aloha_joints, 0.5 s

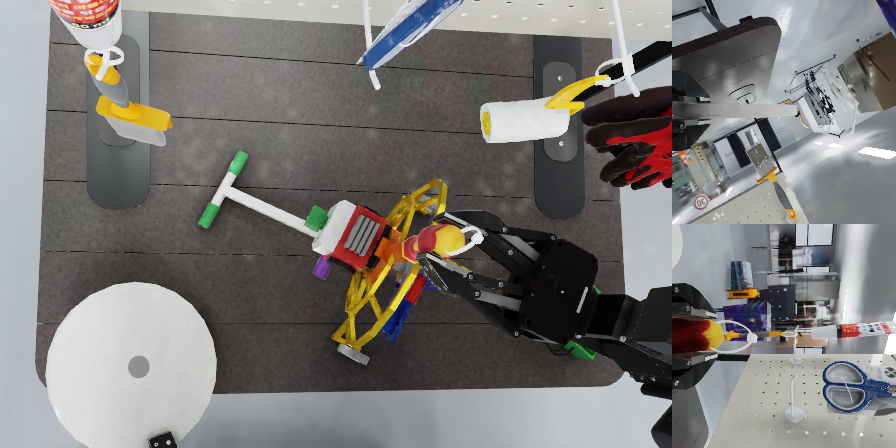R joints -28 -38 53 -94 -45 -7 23, 496 15 314, 42 91 2, 91 -42 1, 30. L joints 21 20 -48 -83 107 -70 -32, 294 254 74, 96 28 0, 13 -43 90, 13. Camera 446 212 856, 12 -19 -98, -1 -98 19
[0.374, 0.349, -0.834, -1.453, 1.871, -1.218, -0.550, 0.12, -0.480, -0.662, 0.923, -1.649, -0.781, -0.115, 0.397, 0.28]

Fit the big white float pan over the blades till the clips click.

[0.357, 0.758, -0.992, -1.601, 0.688, -1.070, 0.669, 0.00, -0.480, -0.662, 0.923, -1.649, -0.781, -0.115, 0.398, 0.09]
